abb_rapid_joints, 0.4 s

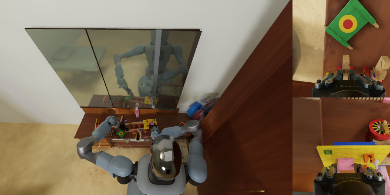R joints 19 73 -88 97 -68 -16 -62, 559 35 95, 76 12 -64, -16 99 0, 40. L joints -3 -25 55 -78 151 -8 -58, 472 305 69, 8 -49 -87, 99 17 0, 14. Camera -124 76 1340, 66 2 -75, 3 -100 0
T_ROB_R: MoveAbsJ [18.7,72.9,-88.1,97.3,-68.0,-15.8,-62.2], vmax, fine, tool0;
T_ROB_R: g_MoveTo 40.0;
T_ROB_L: MoveAbsJ [-3.1,-24.5,54.6,-78.5,150.6,-7.6,-58.2], vmax, fine, tool0;
T_ROB_L: g_MoveTo 14.0;

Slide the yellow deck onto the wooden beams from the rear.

T_ROB_R: MoveAbsJ [18.6,73.4,-88.0,96.9,-68.0,-15.8,-62.8], vmax, fine, tool0;
T_ROB_R: g_MoveTo 0.0;
T_ROB_L: MoveAbsJ [-3.1,-24.5,54.7,-78.6,150.6,-7.7,-58.1], vmax, fine, tool0;
T_ROB_L: g_MoveTo 0.0;
